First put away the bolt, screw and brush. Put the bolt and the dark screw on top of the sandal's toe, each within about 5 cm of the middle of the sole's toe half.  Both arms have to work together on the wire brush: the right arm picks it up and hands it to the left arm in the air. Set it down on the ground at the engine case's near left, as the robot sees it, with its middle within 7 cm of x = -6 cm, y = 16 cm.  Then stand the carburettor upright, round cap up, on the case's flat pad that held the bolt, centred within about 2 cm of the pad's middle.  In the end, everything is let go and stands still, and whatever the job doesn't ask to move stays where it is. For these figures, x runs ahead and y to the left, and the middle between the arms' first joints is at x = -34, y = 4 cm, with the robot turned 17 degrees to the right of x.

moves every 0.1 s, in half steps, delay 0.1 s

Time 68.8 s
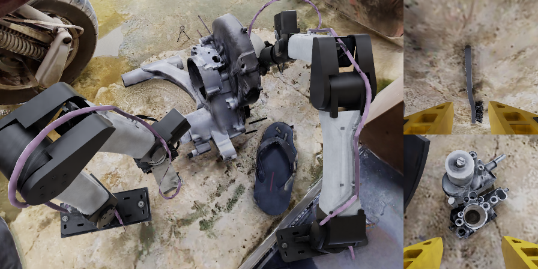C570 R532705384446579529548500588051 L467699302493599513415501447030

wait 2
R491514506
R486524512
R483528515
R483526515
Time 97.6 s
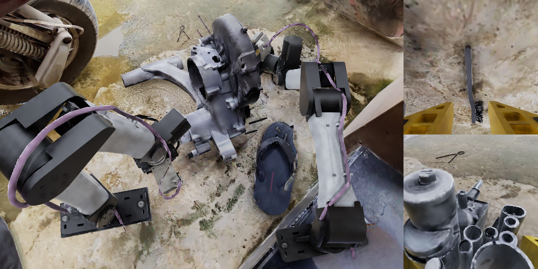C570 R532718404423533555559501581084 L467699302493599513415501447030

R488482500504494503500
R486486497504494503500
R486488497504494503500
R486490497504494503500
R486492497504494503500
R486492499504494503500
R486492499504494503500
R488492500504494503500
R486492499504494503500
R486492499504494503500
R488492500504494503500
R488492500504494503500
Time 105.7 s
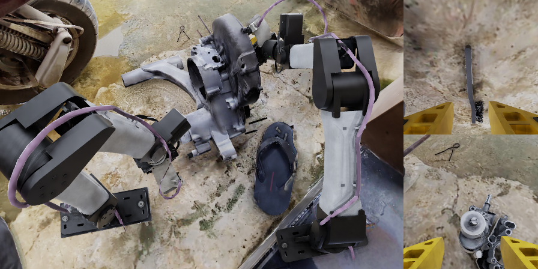C570 R532698396444562555570501571049 L467699302493599513415501447030

R510490490485518485500
R503478494488516488500
R498474498494512491500
R502474502497508493500
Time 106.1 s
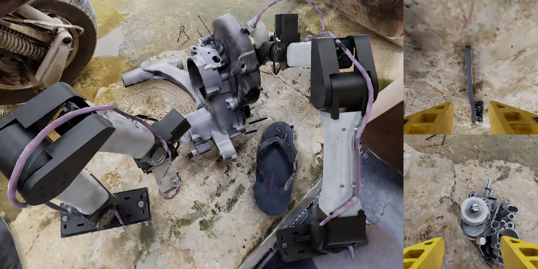C570 R533700394452570552575502566049 L467699302493599513415501447030

R509474506501508496500
R513474508500506498500
R512472510502506498500
R512472510502506498500
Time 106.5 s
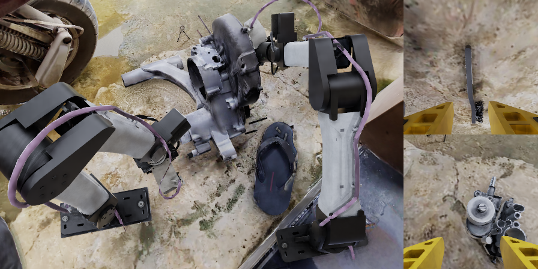C570 R532701393453572551575502566049 L467699302493599513415501447030

R508472512504504499500
R504478509
R503490505
hold
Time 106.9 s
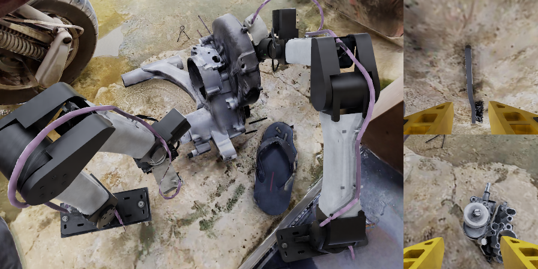C570 R532697394454571553576501565049 L467699302493599513415501447030

R502504498
R502504498
R502504498
R502504500
R502504498
R500504498
R500504498
hold
R500504498
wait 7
R492518513493500495500
R485530526488500490500
R482534529488500490500
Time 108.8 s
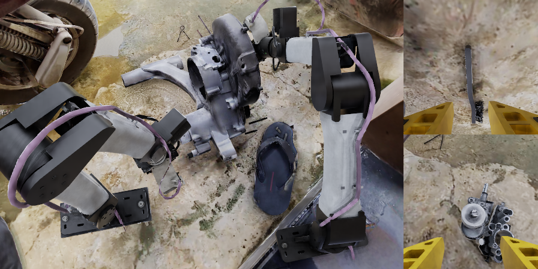C570 R533695396455572554577500564049 L467699302493599513415501447030

R483556513485500491500
R481574490479500492500
R482576488481500492500
R486562489485500493500
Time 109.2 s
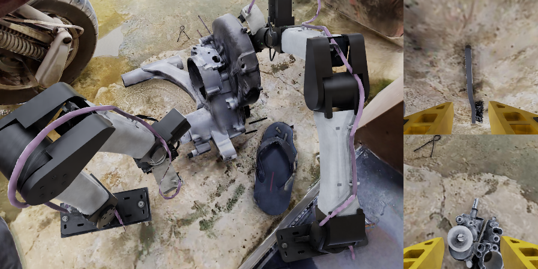C570 R531697402458574553577499564049 L467699302493599513415501447030

R487550492489500496500
R488542498493500497500
R486544499494500497500
R484548497493500497500
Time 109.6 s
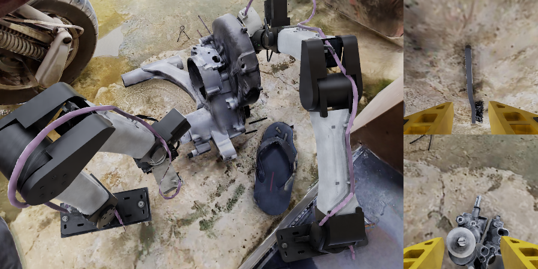C570 R530700403459575551577499564049 L467699302493599513415501447030

R482552497492500499500
R485546495492500499500
R489540492492500499500
R492536488492500499500
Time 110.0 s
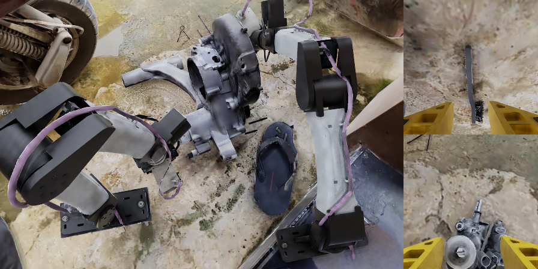C570 R529702404459575551577499564049 L467699302493599513415501447030

R494536489492500499500
R494536489492500499500
R494536489492500499500
R494532489492500499500
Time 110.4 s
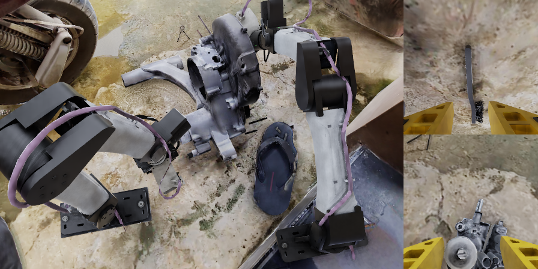C570 R529703404459576551577499564049 L467699302493599513415501447030

R496524489494500499500
R497506495
R497494504
R499492504
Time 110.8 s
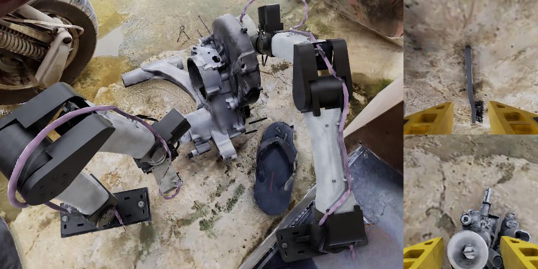C570 R528708402459578548577501564049 L467699302493599513415501447030

R499492504
R499492504
R501492504
R499492504
R499492504
R499492504
R501492504
R499492504
R499494504
R499494504
R500494502
R500494502
R500494502
R500496502
R500496502
R500496502500500500460
R500496502500500500460
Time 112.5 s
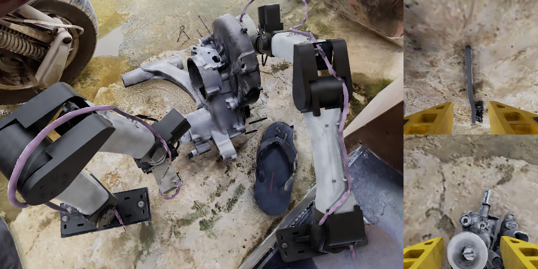C570 R528707402459577548577501564040 L467699302493599513415501447030

R502496502500500498471
R504496503500502498470
R504496503500502498470
R504496503
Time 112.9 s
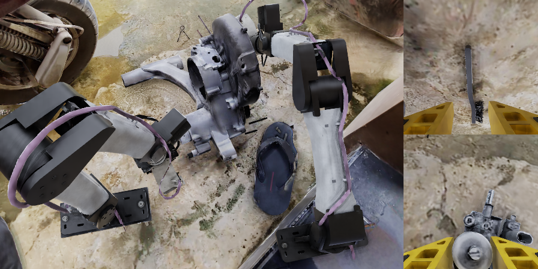C570 R528707402459578548577501564031 L467699302493599513415501447030

R504496503
R502496502
R502496502
hold
hold
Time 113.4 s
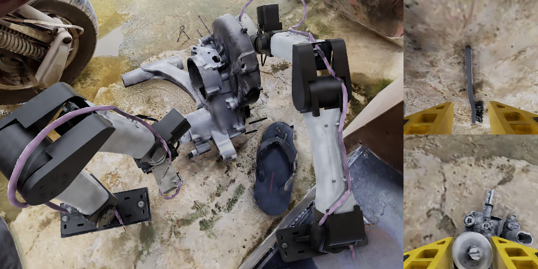C570 R528707402460578548577500564031 L467699302493599513415501447030

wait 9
R504482501
R507468503
R512450502
R515434505
R521408510
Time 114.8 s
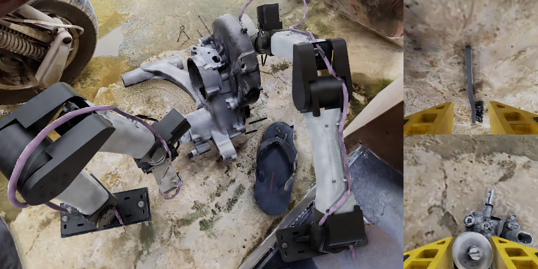C570 R528707400461580546577502563031 L467699302493599513415501447030

R523382519510498502490
R524350523513496505490
R524326525517494505490
R514354525517494505490
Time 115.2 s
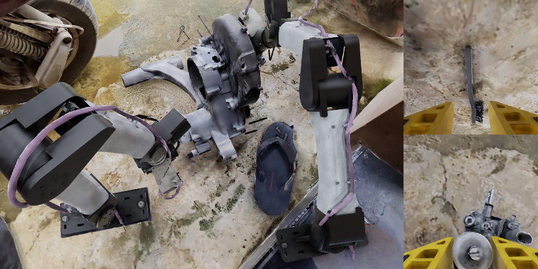C570 R533698399463583542579504561031 L467699302493599513415501447030

R508344520519492506490
R506338511517492507490
R505324497515492507490
R502352500515492509490
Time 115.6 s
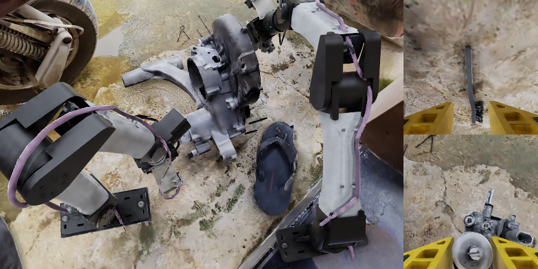C570 R537681400464582544580503561031 L467699302493599513415501447030

R502340500519492510490
R497332493521492510490
R493322480518492512490
R490352486517492509490
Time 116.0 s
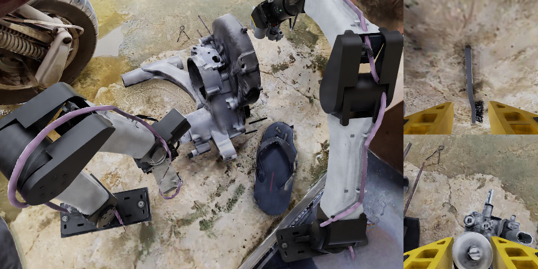C570 R539664398463581545580503560031 L467699302493599513415501447030

R481342482520492512490
R475340473520494512490
R460336452516496513490
R464366465516496513490
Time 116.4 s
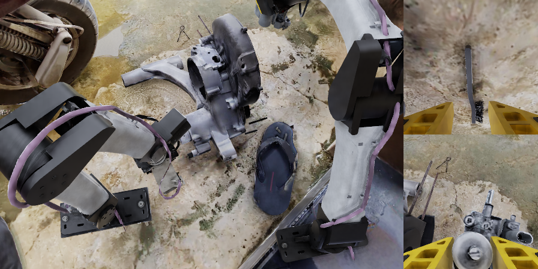C570 R539647394463580548580502560031 L467699302493599513415501447030

R450360460518496514490
R435368453516496511490
R424370439512498510490
R420378438510500510490
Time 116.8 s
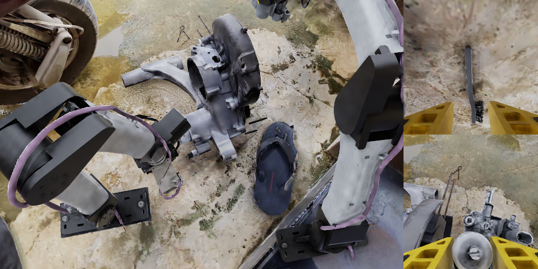C570 R533631386460578549580503559031 L467699302493599513415501447030

R423386443513500508490
R432398453513502508490
R458424474511504506490
R456436475509504506490
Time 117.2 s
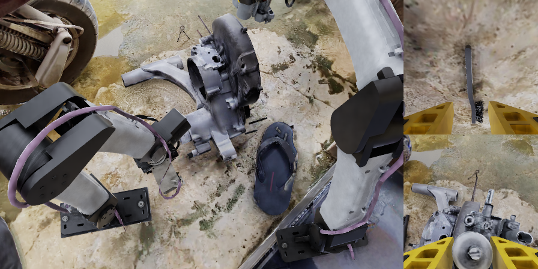C570 R520620375458578548579505561031 L467699302493599513415501447030

R446440474507504503490
R435438465507504503490
R444438473509502506490
R438454474507502505490
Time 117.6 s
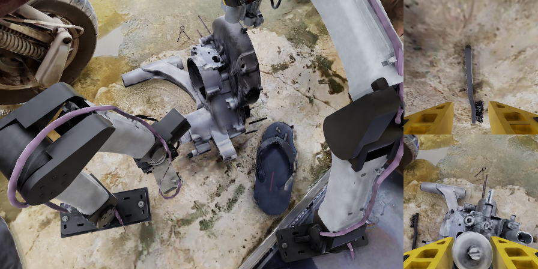C570 R512616369460579546580506559031 L467699302493599513415501447030

R438468474502504502490
R429474475500506502490
R443480487
R442522495496502501490
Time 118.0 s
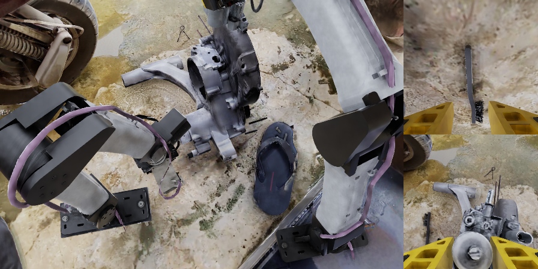C570 R502610362460580545581507559031 L467699302493599513415501447030

R445560500487502495490
R442580503485504493490
R455562512491504494490
R465564512494502497490
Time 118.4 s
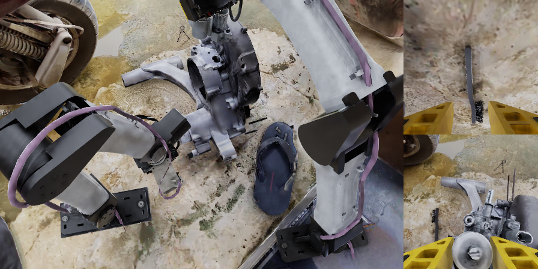C570 R495617359463584539581509558031 L467699302493599513415501447030

R476570518496500499490
R481586523498502500490
R485558524
R486544530507500505490
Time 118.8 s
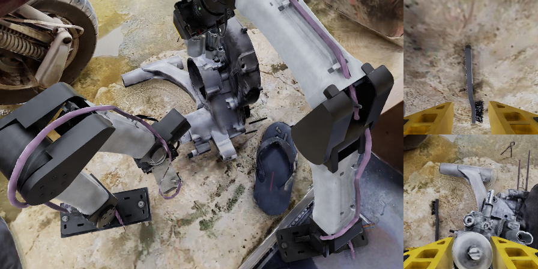C570 R492630357467589531581510557031 L467699302493599513415501447030

R487526534513500508490
R489530535513498508490
R495530528511498506490
R495510526513498508490
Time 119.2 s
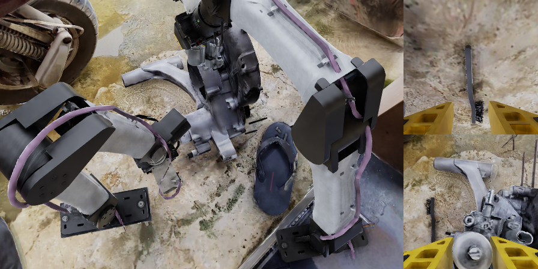C570 R492639358468590530582510556031 L467699302493599513415501447030

R493500525515498509490
R493494525515498509490
R496490524515498509490
R498490522515498509490
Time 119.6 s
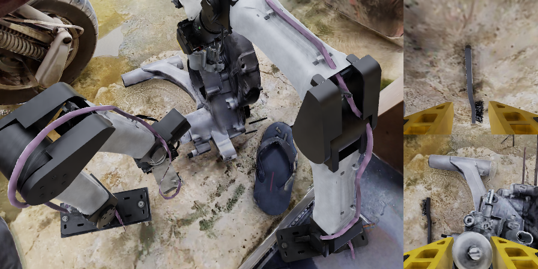C570 R493644359468590530582510556031 L467699302493599513415501447030

R498490520513498507490
R497488518513496507490
R496482520515496509490
R495482517513496508490
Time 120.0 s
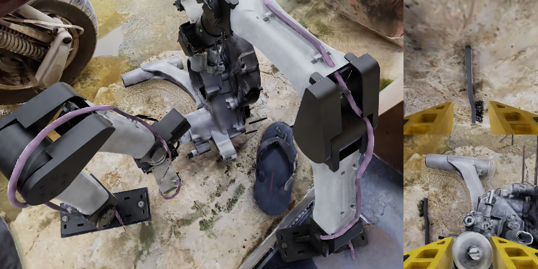C570 R493647360468590531583510555031 L467699302493599513415501447030

R497478516513496507490
R495478513511496506490
R495478513511496506490
R495478513511496506490
R493478513511496506490
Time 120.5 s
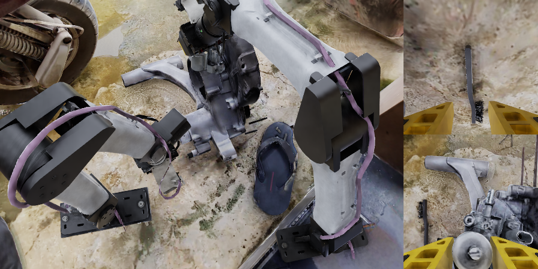C570 R493647361468589532583510555031 L467699302493599513415501447030

R494478511509496506490
R495480507507498505490
R495484503505498505490
R496490501
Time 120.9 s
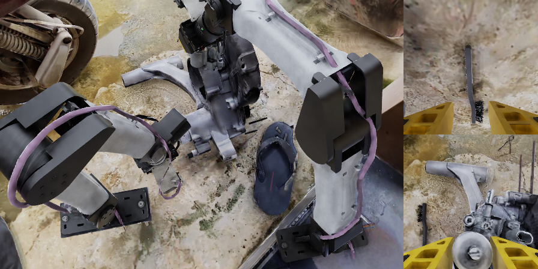C570 R493645362466588535582509557031 L467699302493599513415501447030

hold
R498504500
R500506500
R500506500
